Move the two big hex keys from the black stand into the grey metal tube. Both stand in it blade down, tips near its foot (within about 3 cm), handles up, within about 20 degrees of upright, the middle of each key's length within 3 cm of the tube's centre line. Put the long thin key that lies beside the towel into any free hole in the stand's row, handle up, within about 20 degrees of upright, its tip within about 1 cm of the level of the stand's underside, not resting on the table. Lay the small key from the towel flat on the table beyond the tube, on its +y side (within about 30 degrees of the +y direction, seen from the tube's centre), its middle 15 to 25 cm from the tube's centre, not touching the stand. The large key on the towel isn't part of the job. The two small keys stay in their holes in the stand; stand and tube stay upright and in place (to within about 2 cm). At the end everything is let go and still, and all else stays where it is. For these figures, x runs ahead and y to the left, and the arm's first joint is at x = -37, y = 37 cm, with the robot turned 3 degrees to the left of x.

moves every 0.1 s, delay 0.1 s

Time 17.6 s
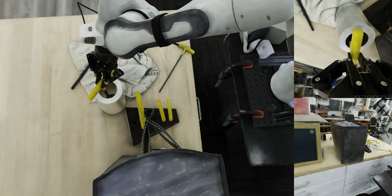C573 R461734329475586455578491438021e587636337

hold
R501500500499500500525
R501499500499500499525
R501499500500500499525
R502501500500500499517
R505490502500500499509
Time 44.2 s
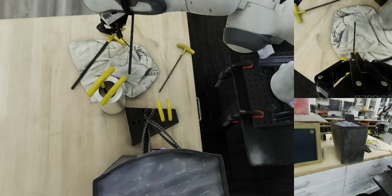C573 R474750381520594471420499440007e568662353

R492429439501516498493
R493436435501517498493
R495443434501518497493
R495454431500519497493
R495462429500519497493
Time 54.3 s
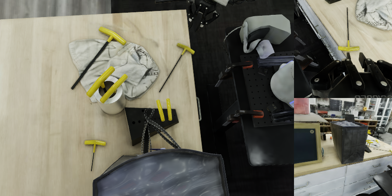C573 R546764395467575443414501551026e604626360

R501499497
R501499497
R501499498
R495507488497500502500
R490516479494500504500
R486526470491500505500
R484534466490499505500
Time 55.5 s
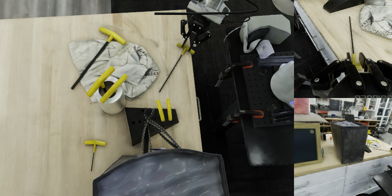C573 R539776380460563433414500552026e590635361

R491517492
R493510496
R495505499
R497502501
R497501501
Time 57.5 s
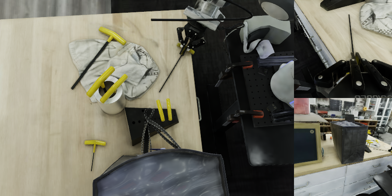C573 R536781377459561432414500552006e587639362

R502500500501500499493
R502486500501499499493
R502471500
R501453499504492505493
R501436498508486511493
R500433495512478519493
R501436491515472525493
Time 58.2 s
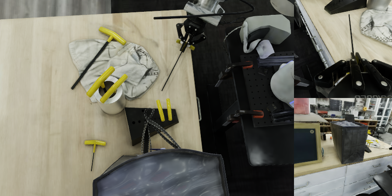C573 R535773378462562431410493543006e591635361

R504445488517469528493
R507453486518467529493
R507458486518466529493
R507460486518465530493
R506461487518465530493
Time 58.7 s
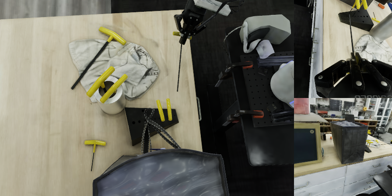C573 R533755377469564430410456501006e605625359

R505462488517465531493
R504463488516465531493
R503465487516465531493
R502467487515464531493
R501468487515463531493
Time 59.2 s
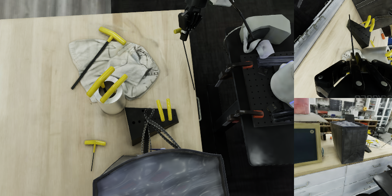C573 R533744375474567430442432455006e616621358

R501469487514463530493
R501470487513462530493
R501471486512461530493
R501471486511461530493
R501472486511461530493
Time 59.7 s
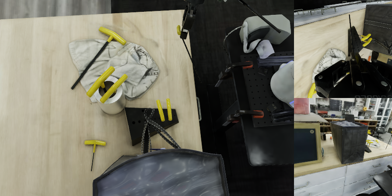C573 R531735372480570432498430428006e622619357

R501473487511460529493
R501473487510460529493
R501474486510460529493
R500475487510460529493
R501476487509459529493
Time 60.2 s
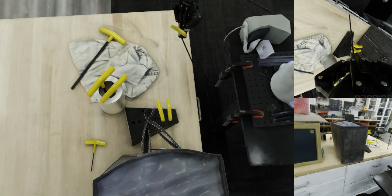C573 R529727369486574434555450433006e626618356

R501476486509459529493
R501476487509459528493
R501478487509461526493
R501479488508463525493
R502482490506470520493
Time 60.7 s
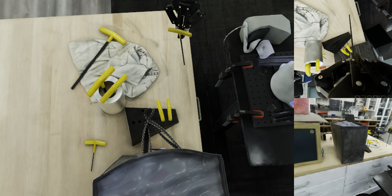C573 R527720364492578438594486470006e629618356

R504485492505477516493
R505489494503485510493
R506491495502491506493
R506493496501494503493
R506494496501496502493
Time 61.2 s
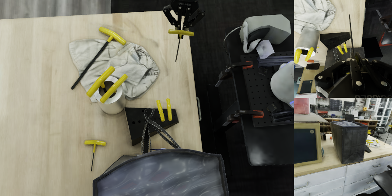C573 R526717363493579440599499486006e630617355

R506495496500497501493
R505495496500497501493
R505495496500497501493
R505495496500497501493
R505495496500497501493
R505495496500497501493
R505495496
R505495498
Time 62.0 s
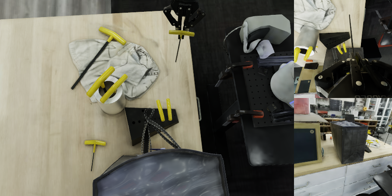C573 R526717363494580440599500489006e631617355

R504497499
R503499500
R503500500
R503501500
R503501500
R503501500
R503501500
R503501500
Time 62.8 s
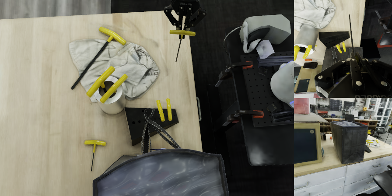C573 R527716362494580440599500490006e632617356

R502500499
R502500499
hold
hold
hold
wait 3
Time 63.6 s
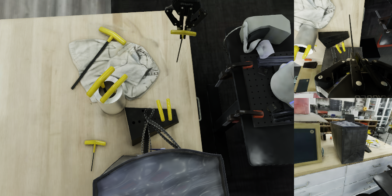C573 R528716362494579440599500490006e632617356

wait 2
R490501487
R480502473
R469503459
R459504449
R453507446500503499493
R450509446500504499493
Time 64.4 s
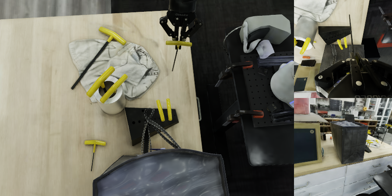C573 R522715351495579440600501493006e631617354

R448509448500504499493
R447509449499504499493
R446509450499504498493
R446509449499504498493
R445510449500504498493
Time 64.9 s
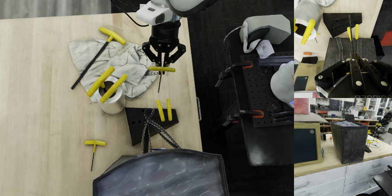C573 R509716330494579439600501493006e622618349

R445510448500503498493
R447510451500503498493
R449511454499503499493
R455511461499504499493
R461510467499504499493
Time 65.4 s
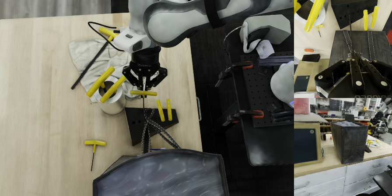C573 R496717313495580440600501493006e611621343

R470509479499504498493
R477507487498504498493
R481506493498504499493
R485506495498504499493
R486506495498504499493
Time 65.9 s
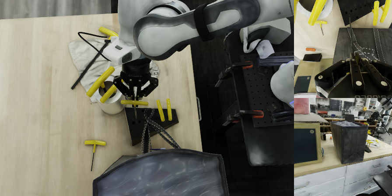C573 R490718307495580441600501493006e606624340

R487506495498504499493
R487506495498504499493
R487506495498504499493
R487506495498504499493
R487506495498504499493
R489506496498503499493
R491506497
R494503499
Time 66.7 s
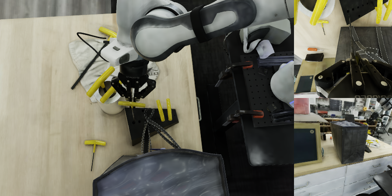C573 R488719306494579439599500490006e604624339

R497501501
R498499501
R499498501
hold
hold
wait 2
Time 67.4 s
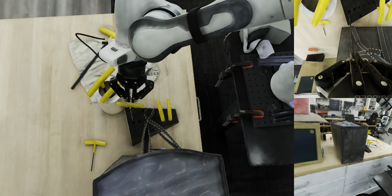C573 R487720306493579439599500490006e603625339

hold
hold
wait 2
R500505499
R499511498
R499515499
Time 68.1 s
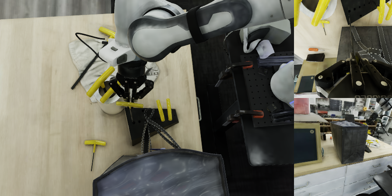C573 R487720306493579439599500489006e603625339

R499518500
R498516501
R499512501
R499507501
R499504501
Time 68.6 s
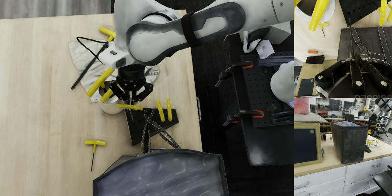C573 R486724305494579439599498488006e601626339

R499502501
R500502502
R500502502
R500502502
R500502501
R500502501
R500502501
R501503501
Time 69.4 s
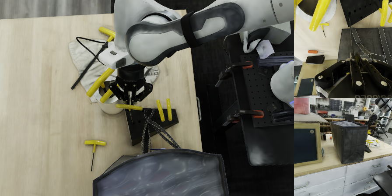C573 R486724305494579439599499489006e601626339

R501503501
R502502501
R502502501
R502502501
R502502500
R502502500
R502501500
R502501500
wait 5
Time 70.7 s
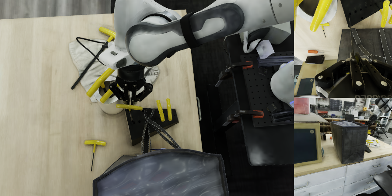C573 R486725306494579439599500489006e601627339

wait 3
R501501500
R501504500
R501506500
R500508500
R500510500
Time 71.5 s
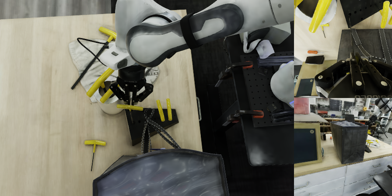C573 R486726306493579439599500489006e600627338

R499511500
R498515500
R498517501
R497519501
R497520501
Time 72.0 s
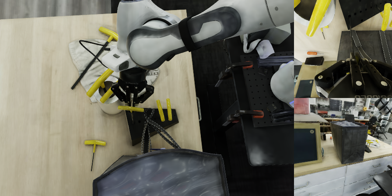C573 R487730305493579439599500489006e600627338

R497517501
R497514500
R497509500
R497505500
R497502501
